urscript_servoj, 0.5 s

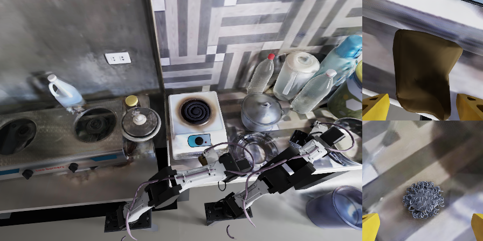R joints -64 110 82 -25 -18 -23, 263 -652 123, 54 -38 -76, -58 -82 0, 85. L joints -76 131 114 -78 -29 -97, 183 -165 95, 47 18 -87, 35 -94 -1, 62. Camera -93 -29 978, 53 -2 -85, -9 -100 -3
servoj([-1.1211, 1.9211, 1.4228, -0.4305, -0.3176, -0.3951]) # right
rq_move(23) # right
servoj([-1.3265, 2.2835, 1.9978, -1.3647, -0.5138, -1.6953]) # left
rq_move(87) # left

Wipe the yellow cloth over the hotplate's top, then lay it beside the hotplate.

servoj([-1.1211, 1.9203, 1.4228, -0.4305, -0.3176, -0.3951]) # right
rq_move(21) # right
servoj([-1.1941, 2.1522, 1.9656, -1.3904, -0.4957, -1.5406]) # left
rq_move(116) # left
